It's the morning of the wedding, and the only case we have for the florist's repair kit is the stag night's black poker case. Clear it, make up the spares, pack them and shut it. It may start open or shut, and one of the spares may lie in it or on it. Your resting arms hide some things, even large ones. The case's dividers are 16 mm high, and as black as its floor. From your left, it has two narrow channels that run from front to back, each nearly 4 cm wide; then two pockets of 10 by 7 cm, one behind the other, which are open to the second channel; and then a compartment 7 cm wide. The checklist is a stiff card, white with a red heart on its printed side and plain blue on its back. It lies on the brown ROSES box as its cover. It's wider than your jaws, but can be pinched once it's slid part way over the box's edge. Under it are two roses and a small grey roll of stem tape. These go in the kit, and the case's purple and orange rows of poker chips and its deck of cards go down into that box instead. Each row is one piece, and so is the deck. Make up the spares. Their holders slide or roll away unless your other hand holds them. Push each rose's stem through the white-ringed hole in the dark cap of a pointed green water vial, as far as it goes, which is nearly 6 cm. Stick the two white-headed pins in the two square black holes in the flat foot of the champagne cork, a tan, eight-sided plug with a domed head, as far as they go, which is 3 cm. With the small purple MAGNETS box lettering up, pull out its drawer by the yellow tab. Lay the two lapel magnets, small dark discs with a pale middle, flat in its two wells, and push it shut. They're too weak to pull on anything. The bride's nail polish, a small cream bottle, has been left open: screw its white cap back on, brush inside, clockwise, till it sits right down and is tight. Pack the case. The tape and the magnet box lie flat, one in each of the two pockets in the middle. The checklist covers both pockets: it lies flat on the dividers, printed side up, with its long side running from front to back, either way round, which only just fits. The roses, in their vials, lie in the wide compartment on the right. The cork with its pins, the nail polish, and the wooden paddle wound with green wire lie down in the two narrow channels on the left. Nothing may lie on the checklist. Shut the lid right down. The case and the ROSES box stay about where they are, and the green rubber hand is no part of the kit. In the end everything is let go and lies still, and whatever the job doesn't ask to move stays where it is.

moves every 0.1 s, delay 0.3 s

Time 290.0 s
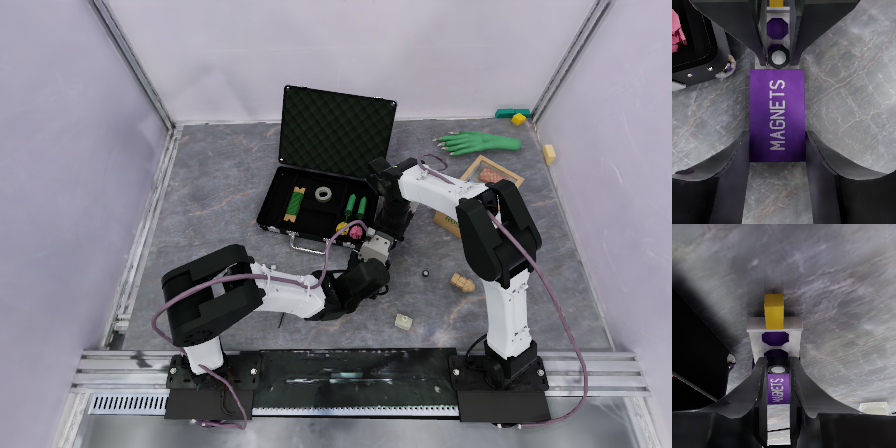C560 R518714354499600497587499450015 L510713340539558571587500451038

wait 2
R502501501
R503503502
R503504503
R504506504
R503506504
R503506503
R502506503
R502506503
R502506503
R502506503
R502506503
R502505502
R501505501
R501505500
R501505500
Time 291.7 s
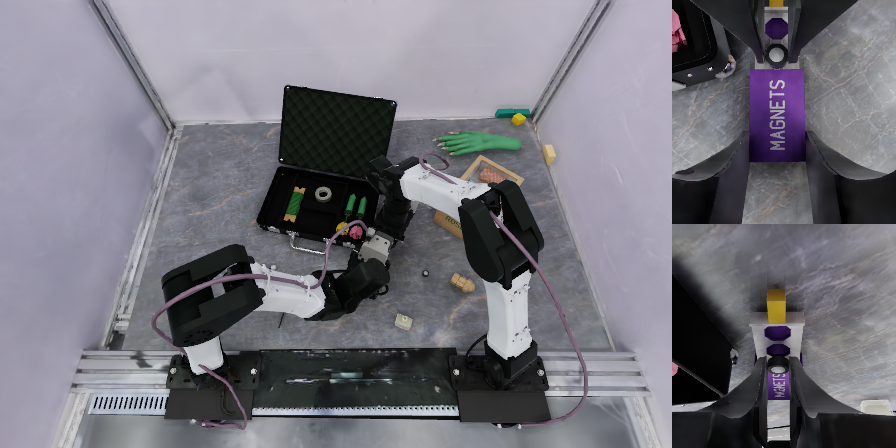C560 R518713354498600497586500450015 L510713340539558571587500451038

R501504500
hold
hold
hold
hold
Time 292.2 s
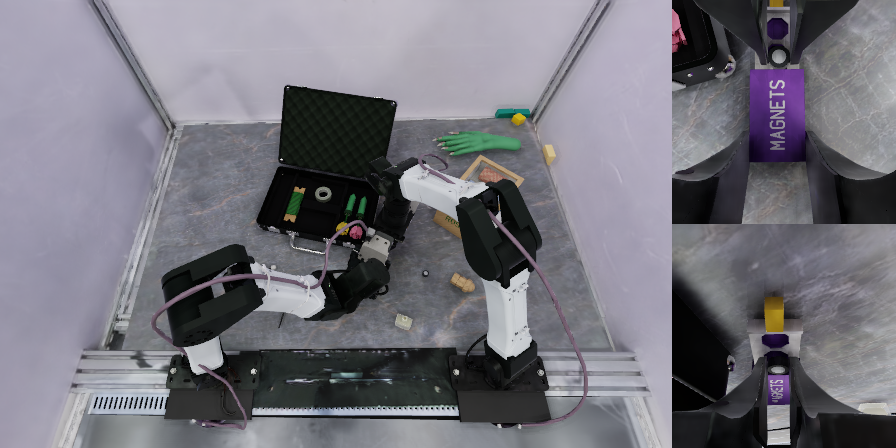C560 R518715354499600496587499450015 L510713340539558571587500451038

R500500502
R501500504
R501501504
R500500504
R500500503
R500500503
R500500503
R500500503
R500500502
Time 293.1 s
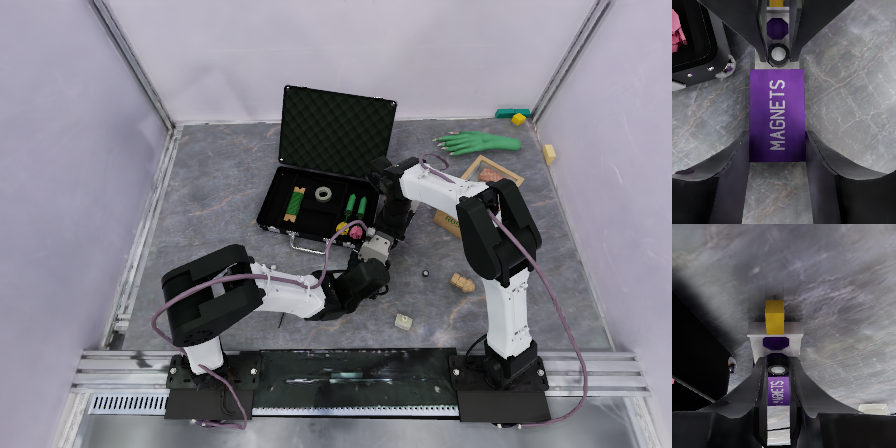C560 R519715354498600496587499450015 L510713340539558571587500451038

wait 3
R500500501500500500514
R500500501500500500513
R500500501500500500512
hold
hold
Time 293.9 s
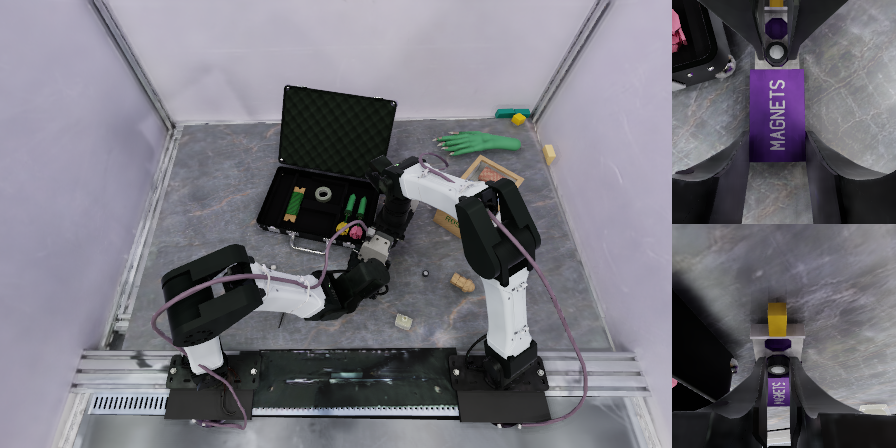C560 R518715355498600496587499450026 L510713340539558571587500451038

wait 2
R501493501
R501486502
R503478507
R507472507
R507478503
R507486497498499498500
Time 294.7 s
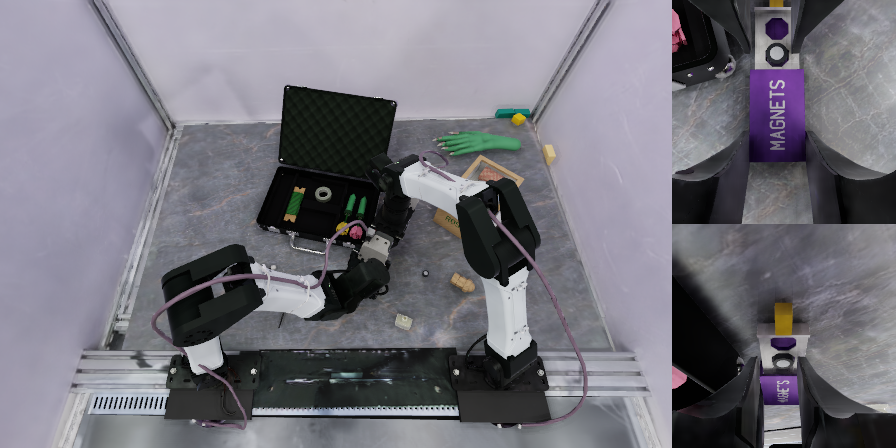C560 R518712357497600498587501450027 L510713340539558571587500451038

R505494491497499498500
R503496491497499498500
R502496493
R501496494
R501496496
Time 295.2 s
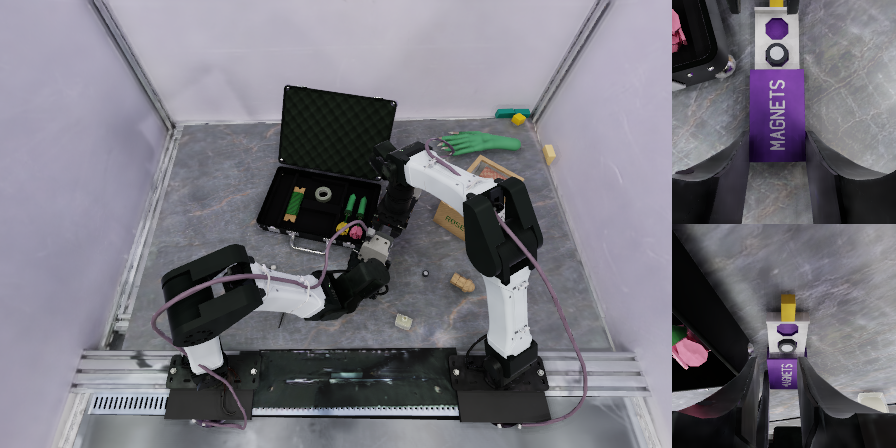C560 R519708360498600498586501450027 L510713340539558571587500451038

R500497498
R500497500
R500497501
R499497501
R499498501
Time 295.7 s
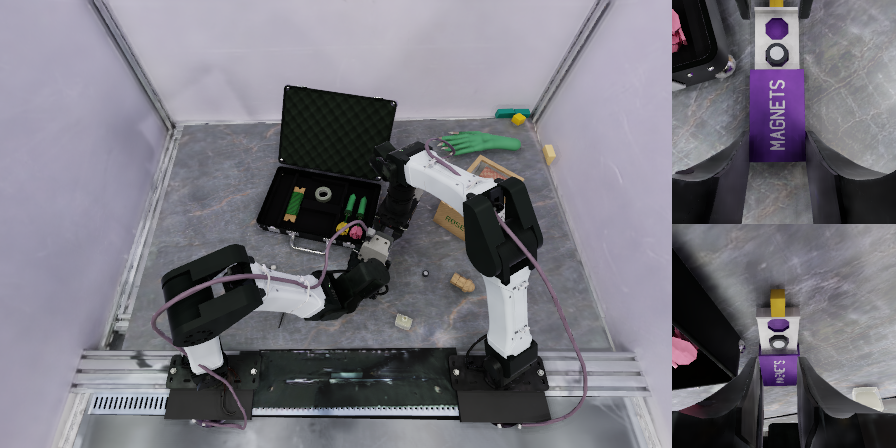C560 R520708358499600495586498450027 L510713340539558571587500451038

R499498500
R500498501
R500498501
R500498501
R499498500
R499498500
hold
R500498501
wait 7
R504498509
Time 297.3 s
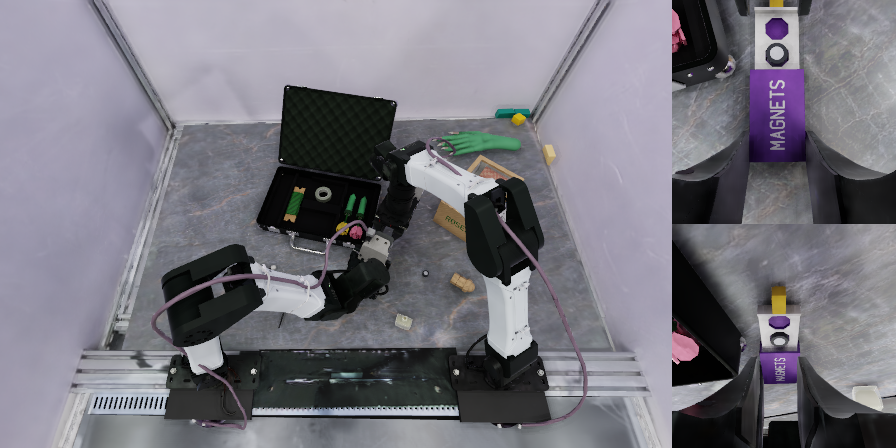C560 R520707358499600496587499450027 L510713340539558571587501451038

R508495517
R513491527
R517495529
R519503523495499498500
R518511514492498496500
R515513507491498496500
R510513503492498497500
R509513502493498497500
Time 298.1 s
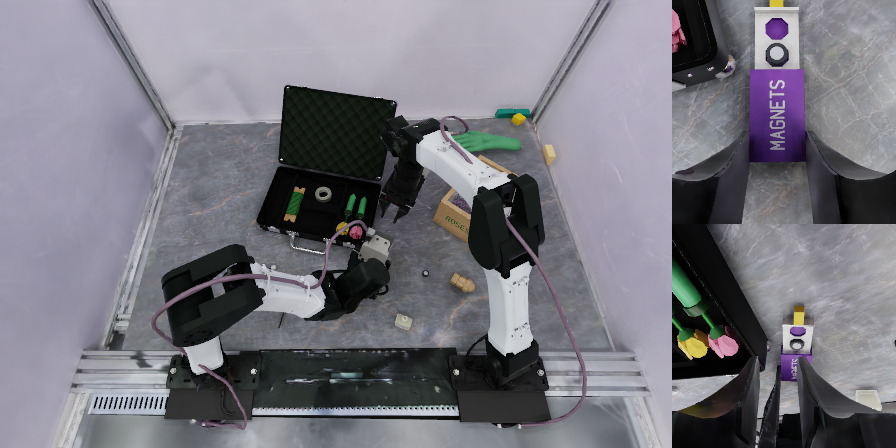C560 R524699371496600503586505449027 L510713340539558571587501451038

R508513501493499497500
R508513503494499497500
R508514504494499498500
R509514503494499498500
R509514504494500498500
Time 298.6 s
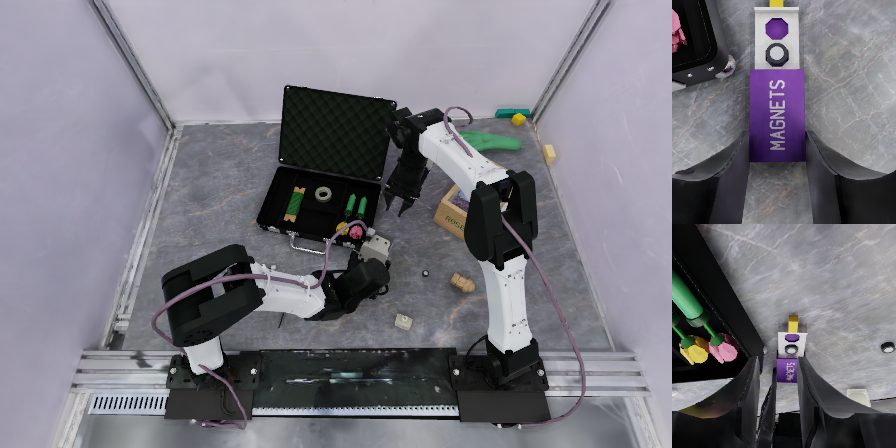C560 R526697375496600502587504450027 L510713340539558571587501451038

R507515502494500498500
R505516500494500498500
R503517497494499498500
R503517497494499498500
R502517497494500498500
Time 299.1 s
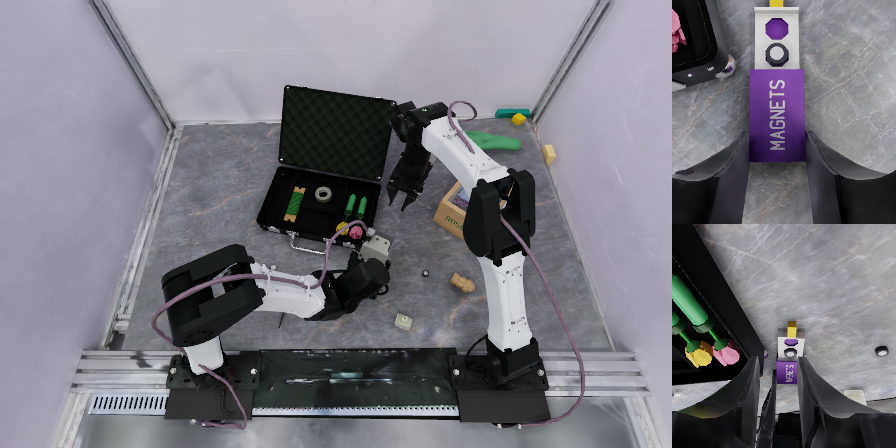C560 R528696377496600502587504450027 L510713340539558571587501451038

R502517498494500498500
R502515497495500498500
R502510498497500499500
R501502499
R501498500
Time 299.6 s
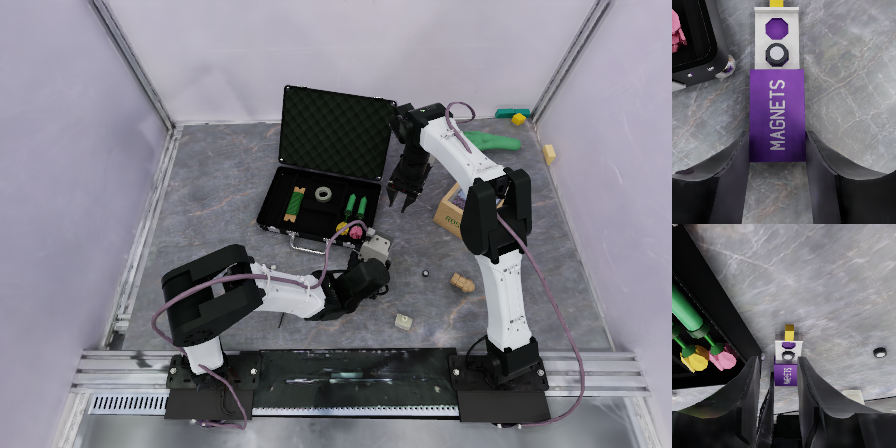C560 R528700377498600497587500451027 L510713340539558571587501451038

hold
hold
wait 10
R500498500
R499498500
R499497501
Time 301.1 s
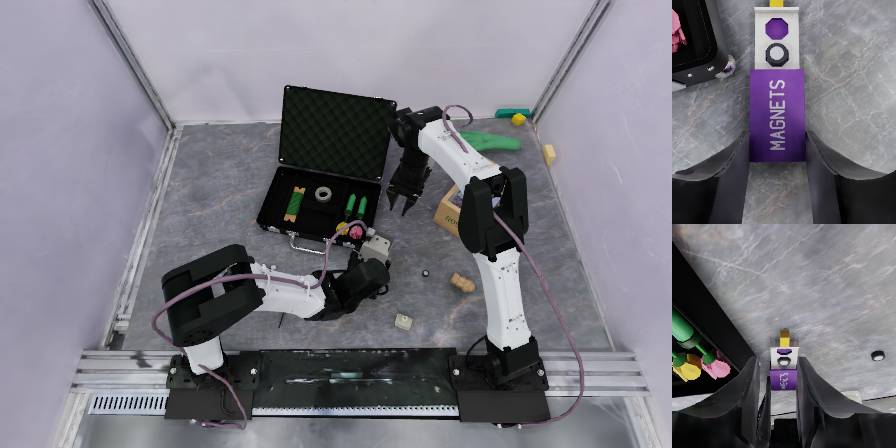C560 R529701376499600496587499451027 L510713340539558571587501451038

R499496502
R499496502
R499496502
R499497502
hold
hold
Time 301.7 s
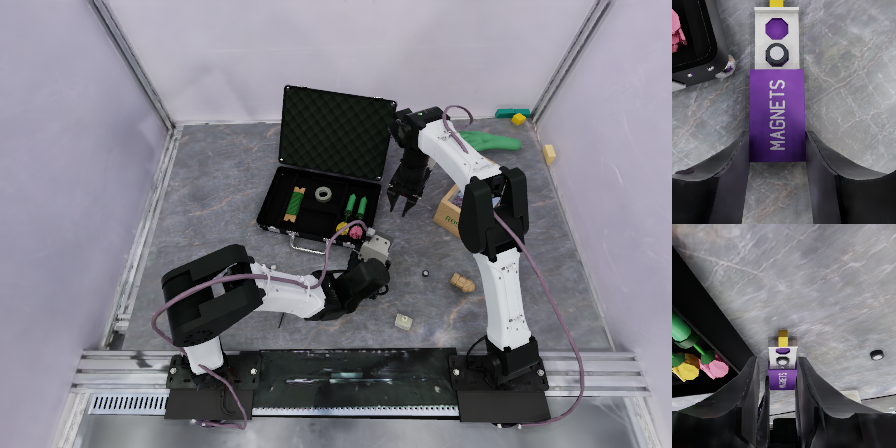C560 R529701376499600496587499451027 L510713340539558571587501451038

hold
R501501496500497500510
R503502491500494500510
R507503479500486500507
R511505469500480500500
R513506464500476500500
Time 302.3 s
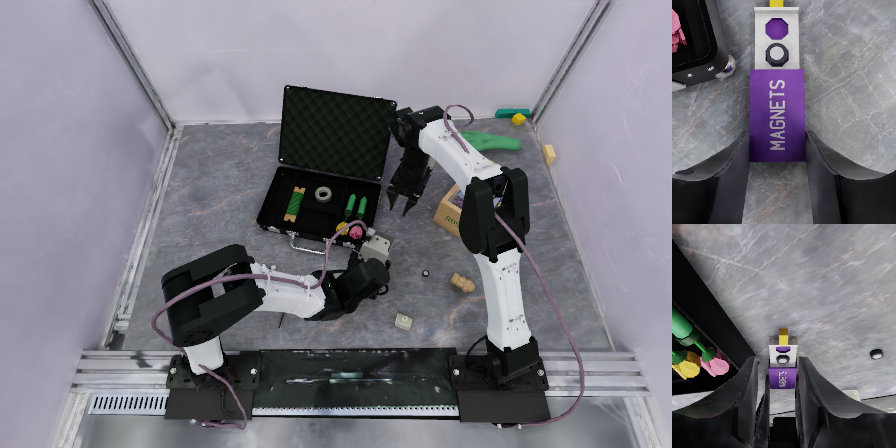C560 R529701375499600496588499452036 L510713340539558571587501451038

R514506465501473500500
R512508466502472500500
R511510465502470500500
R510511465502470500500
R510510468502472499500
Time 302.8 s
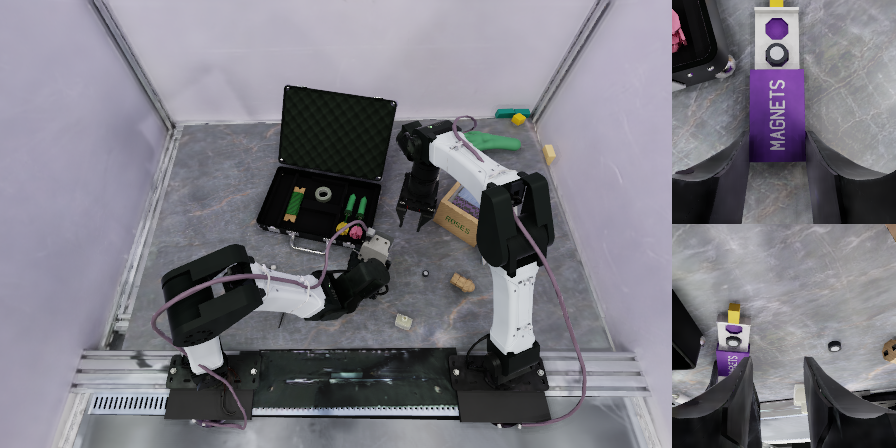C560 R536701362499600494597499474036 L510713340539558571587501451038

R508509477501477499500
R507509482501480499500
R506510484500483499500
R507511482500485498500
R505509484500487498500
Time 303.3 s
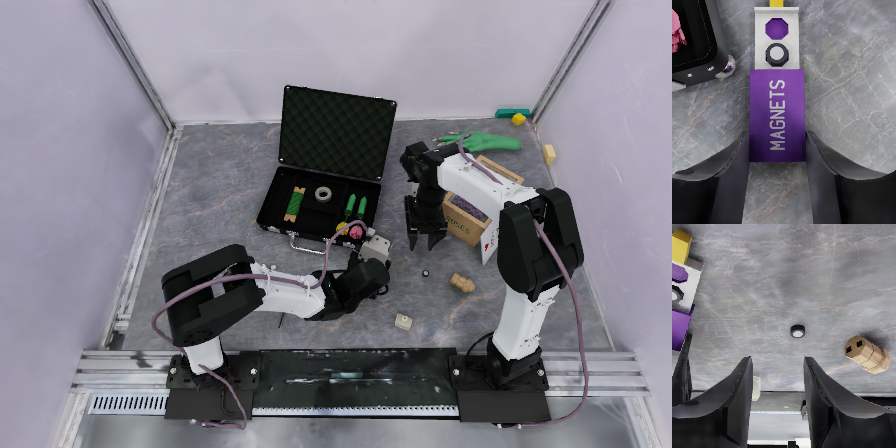C560 R539702350499600496600501503036 L510713340539558571587501451038

R504508487500489498500
R503507491500492498500
R503508490499492498500
R503508489499492498500
R503508487498492498500
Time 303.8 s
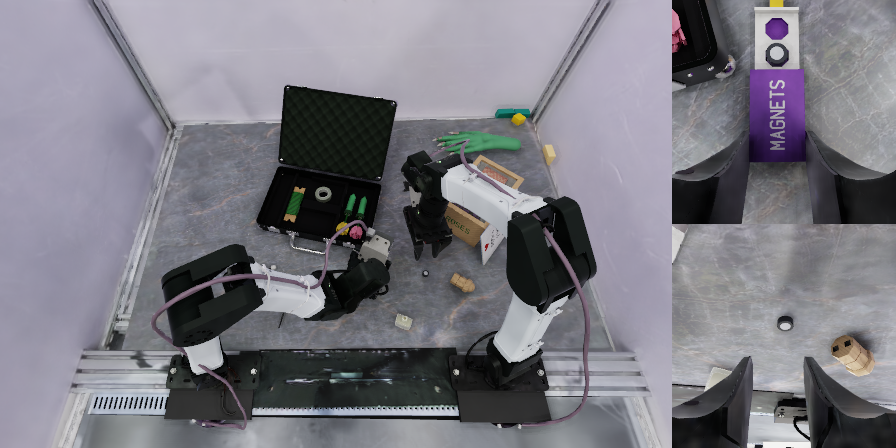C560 R541703345499600497599501517036 L510713340539558571587501451038

R503507488498493498500
R502507491499495498500
R501507493499496498500
R501507495499497498500
R501507495498497498500
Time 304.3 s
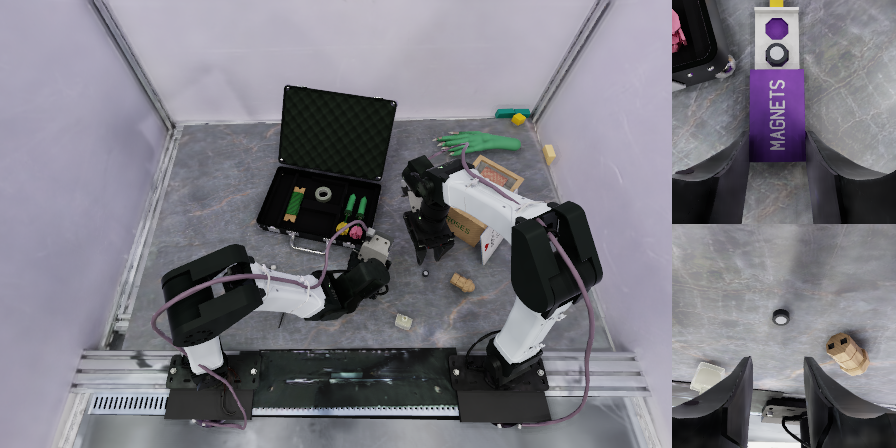C560 R542703343500600497597501523036 L510713340539558571587501451038

R501507495498498498500
R501507495498498498500
R501507495
R500506497
R500504499
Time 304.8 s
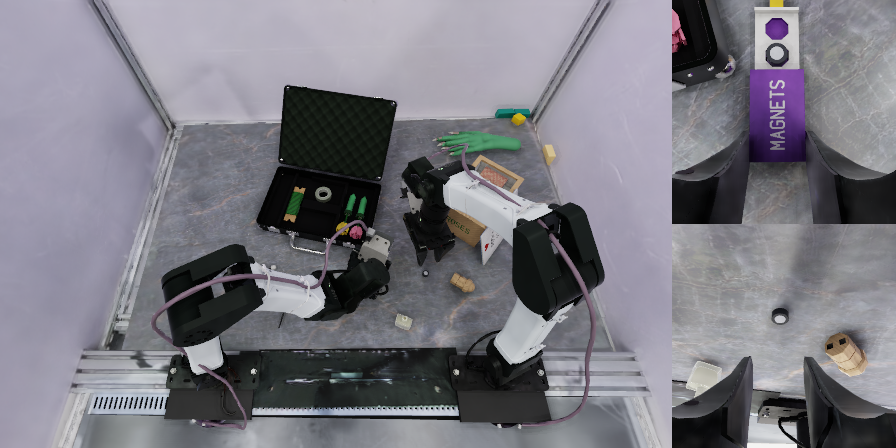C560 R542703342500600498597501525036 L510713340539558571587501451038

R500503500
R500503500
R500503499
R500503499
R500503499
R500502499
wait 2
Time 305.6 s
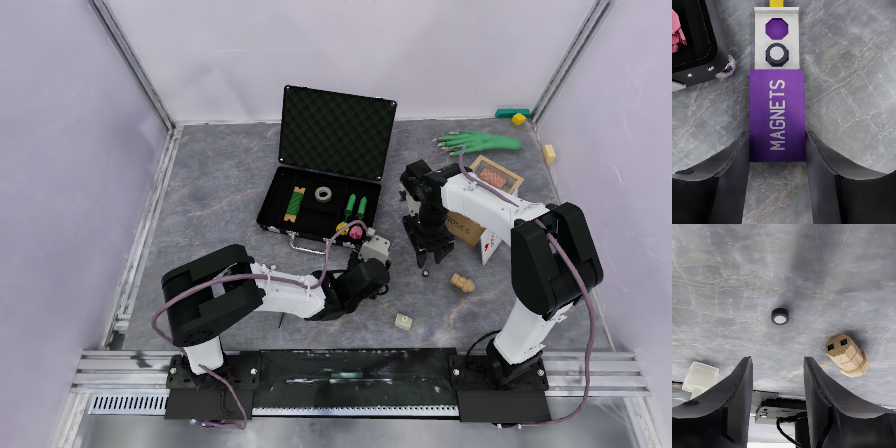C560 R542704342501600497597500526036 L510713340539558571587501451038

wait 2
R500504500
R501509500
R501516500
R501520500
R500519502
R499514503
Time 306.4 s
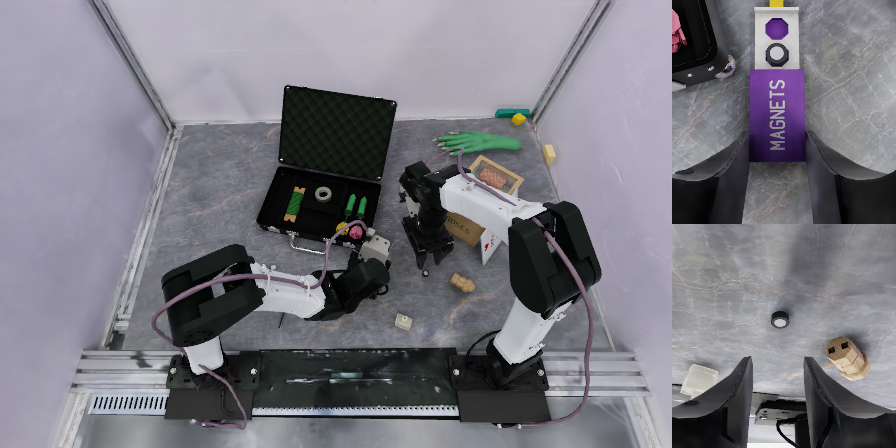C560 R542707341502600496597500526036 L510713340539558571587501451038

R499510504
R499509504
R500510503
R500511502
R500508501
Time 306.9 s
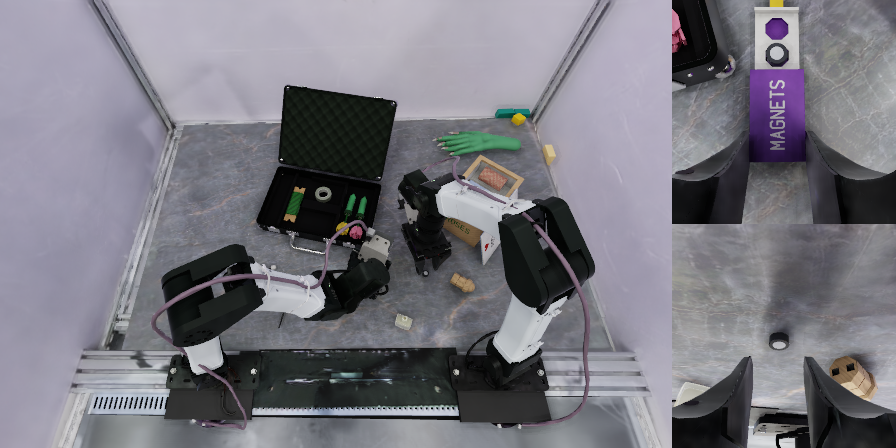C560 R543712341502600496597500526036 L510713340539558571587501451038

R500507502
R500506502
R500505502
R501504501
hold
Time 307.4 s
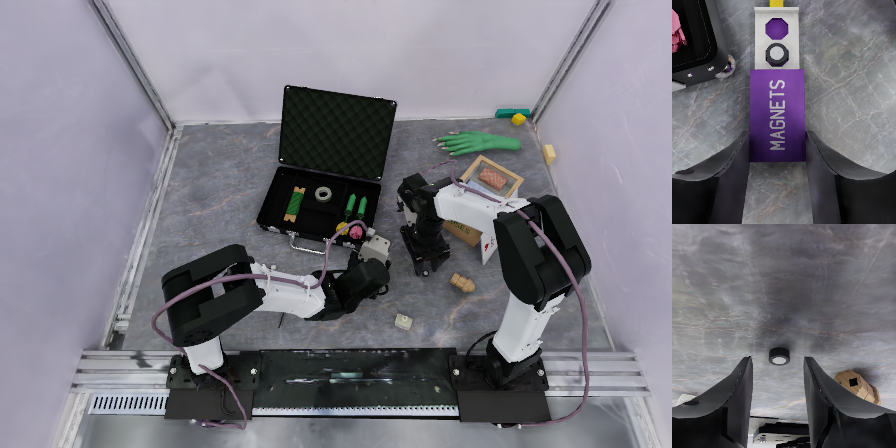C560 R542715341501600496597500526036 L510713340539558571587501451038

hold
hold
hold
R501500500499501500463
R501500500499501500463
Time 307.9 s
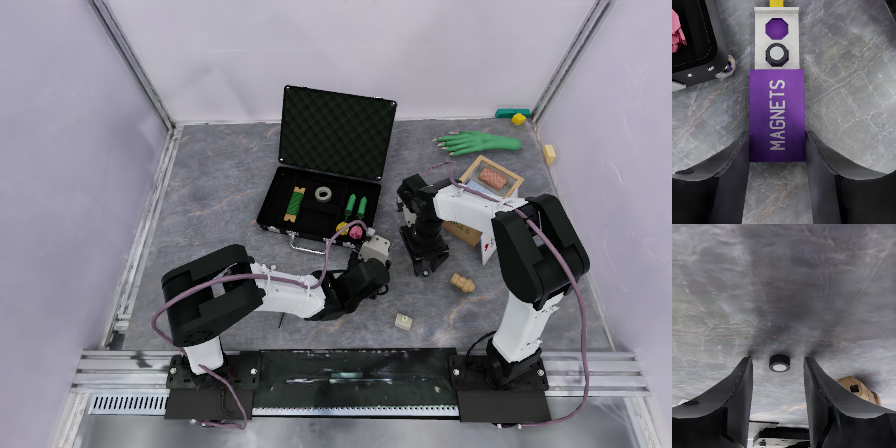C560 R542716341501600497597500526036 L510713340539558571587501451038

R501500500499501500477
R500499500500500500486
R500499500500500500486
R500499500500500500486
hold
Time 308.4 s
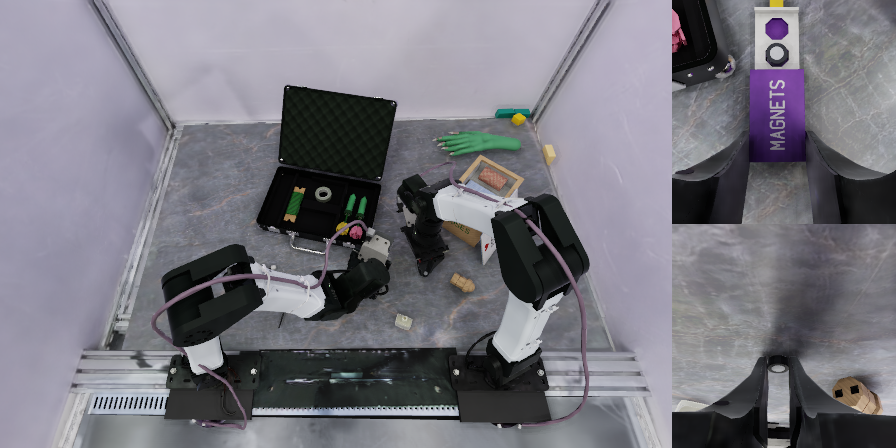C560 R542716341501600496597500526015 L510713340539558571587501451038

hold
R499494501
R499489501
R496480504500503501490
R493471508500507501490
R485472515501514501490
R480477518501521501490
R477486517500527500490
R477492517498530500490
R475494517498532500490
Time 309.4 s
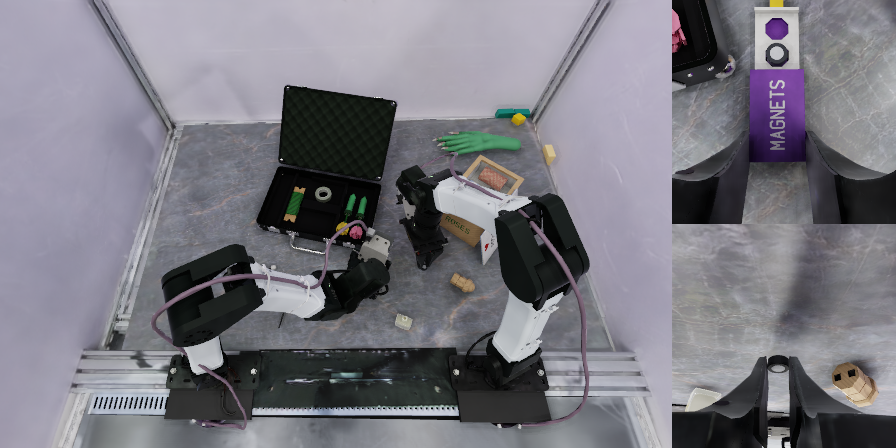C560 R540710346501600498598500519015 L510713340539558571587501451038

R473492518499532501490
R472491519499532501490
R471491518499532501490
R471492517499531501490
R474493514499528501490
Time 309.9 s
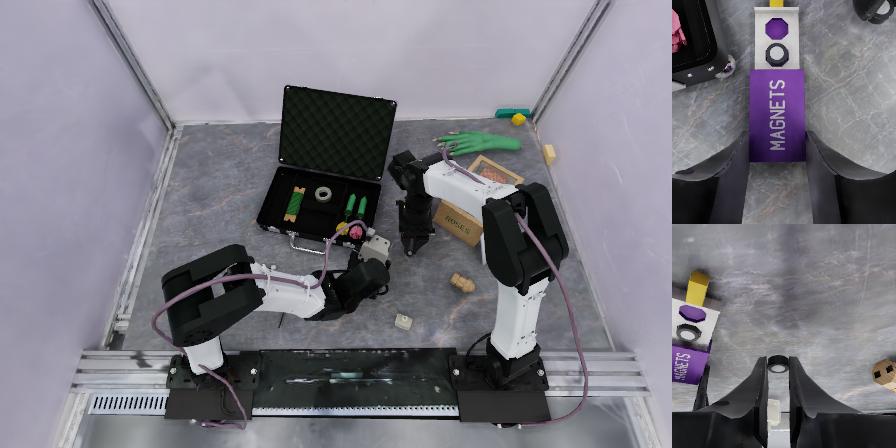C560 R532709354500600497599499486015 L510713340539558571587501451038

R478493509499523501490
R482497505499518501490
R485501500499513501490
R487503499499510501490
R488504499500508501490
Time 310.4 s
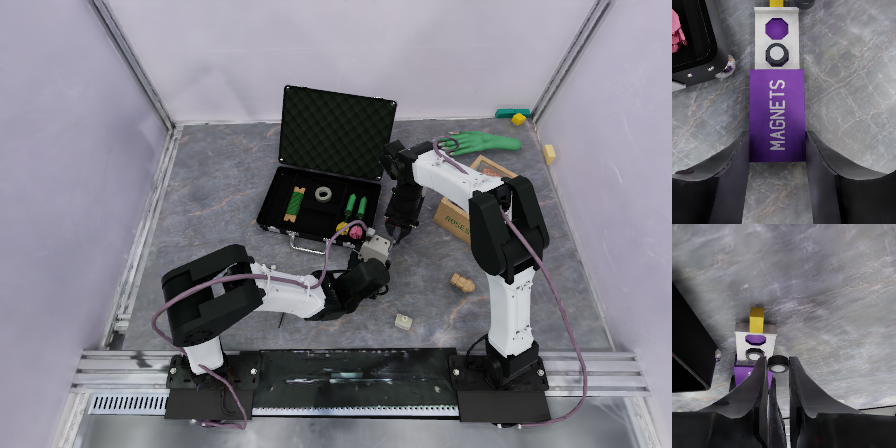C560 R525709360499600497591499459015 L510713340539558571587501451038

R489505499500506501490
R490506498501505501490
R491508496500504501490
R493507496500503501490
R494504497
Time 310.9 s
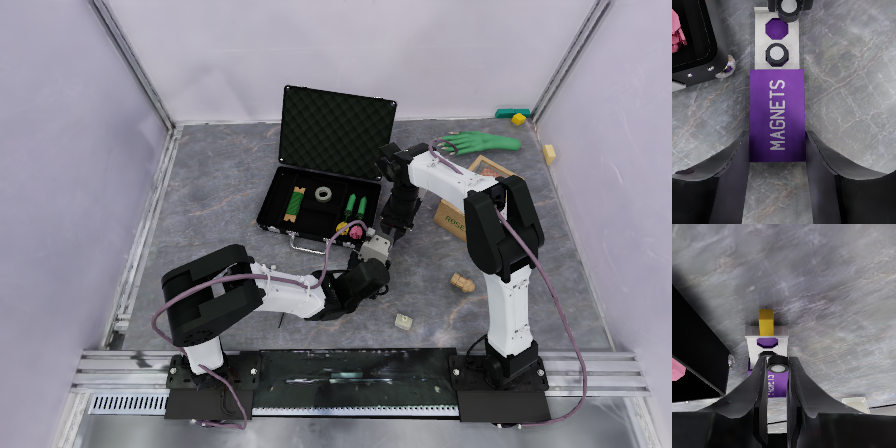C560 R523710360500600496588498452015 L510713340539558571587501451038

R495502498
R495501497
R495501497
R496501497
R497500498
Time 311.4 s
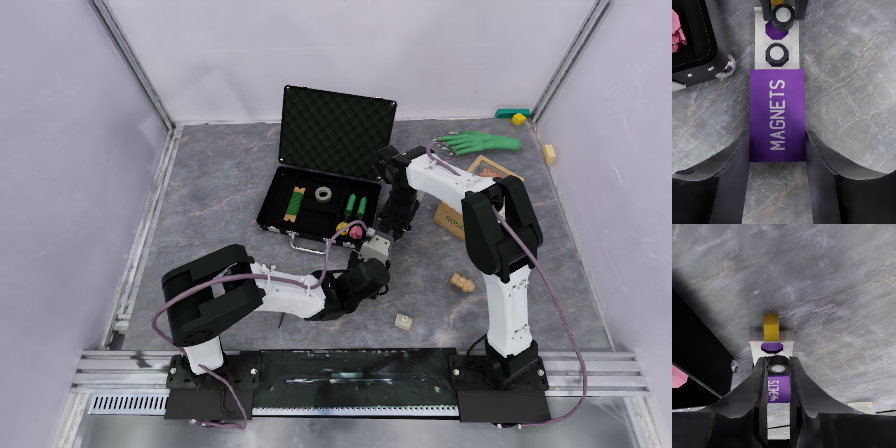C560 R522712359499600497587499451015 L510713340539558571587501451038

hold
hold
hold
hold
R501501501
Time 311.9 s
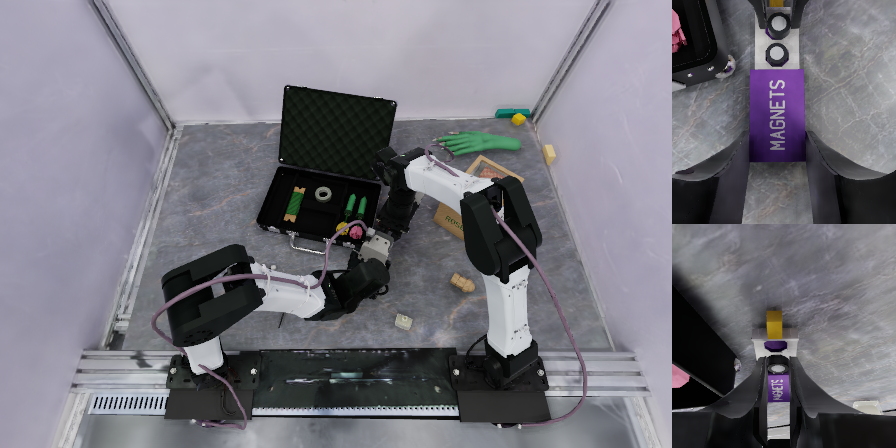C560 R521712358499600496586499450015 L510713340539558571587501451038

R501503502
R501505504
R502507504
R502506504
R502504503
R502501503
R502501503
R503501502
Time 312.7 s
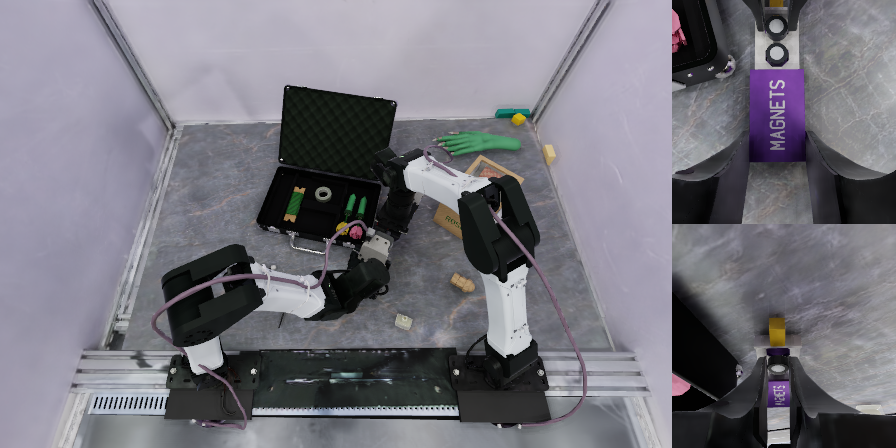C560 R521714359499600496586499450015 L510713340539558571587501451038

R502501502
R502501502
R502501501
R501500501
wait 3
R501500502
R502500504
R502500504
R502499504
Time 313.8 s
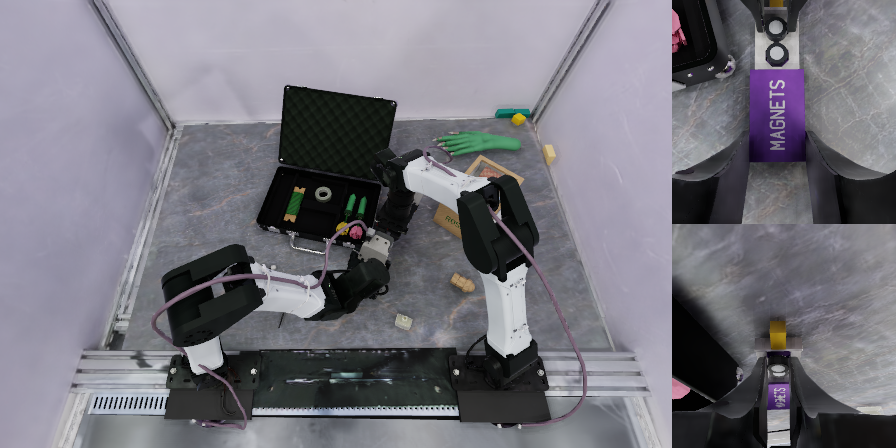C560 R521714359499600496587499450015 L510713340539558571587501451038

R501498504
R501498504
R500498504
R500498504
R500498504
R500498504
R500498504
R500498503
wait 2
